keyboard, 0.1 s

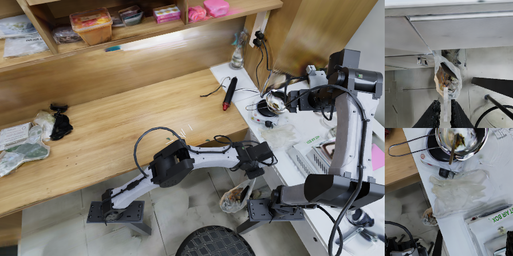R 373 549 442, 1 89 45, 100 -1 1, 94. L 278 848 334, 48 86 15, 30 0 -95, 12. Camera 857, 0 84 54, 100 0 0

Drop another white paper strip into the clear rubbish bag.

L> a14 r4 w5 k1 q1 j1 z14
